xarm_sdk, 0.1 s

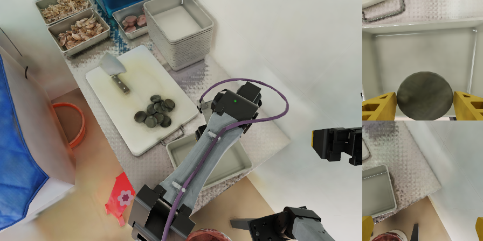R 176 -279 357, 63 -14 -76, -15 -99 5, 93. L 292 -58 161, 19 6 -98, 14 -99 -3, 50. Camera 93 85 750, 43 -10 -90, -22 -97 0
right.set_servo_cartesian([175.9, -279.3, 357.2, 176.0, -40.1, -6.2])
right.set_gripper_position(850)
left.set_servo_cartesian([291.5, -57.7, 161.2, -178.0, -11.2, 7.7])
left.set_gripper_position(453)

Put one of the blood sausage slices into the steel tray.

right.set_servo_cartesian([175.8, -279.5, 357.2, 176.0, -40.1, -6.3])
left.set_servo_cartesian([283.8, -57.6, 165.1, -179.2, -10.3, 7.6])
left.set_gripper_position(405)
